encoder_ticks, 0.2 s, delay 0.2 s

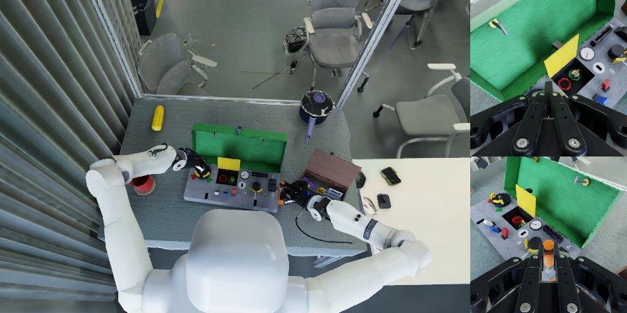R joints -66 -65 99 -113 14 11 8, 417 -200 222, 63 53 -57, 64 -77 -2, 15. L joints -99 26 -137 -82 21 -4 -11, 517 130 210, 41 -43 -80, -74 -68 -1, 0. Camera -22 -19 1273, 47 2 -88, 5 -100 1
1300,1305,3176,760,2210,2170,2138,15,916,2348,486,1112,2288,2000,1928,0

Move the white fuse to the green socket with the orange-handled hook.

1353,1323,3202,844,2239,2130,2063,0,1040,2161,530,1488,2326,1832,1832,0
